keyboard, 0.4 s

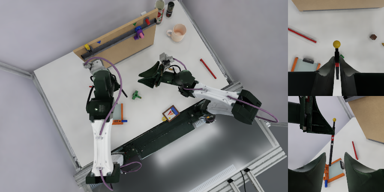R -10 692 176, -97 -15 19, 7 56 83, 35. L -144 700 165, -9 72 69, 89 -25 37, 8. Camera 958, 1 99 12, 100 -1 0

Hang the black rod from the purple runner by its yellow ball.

L> d37 r18 w8 i3 e8 j4 x8
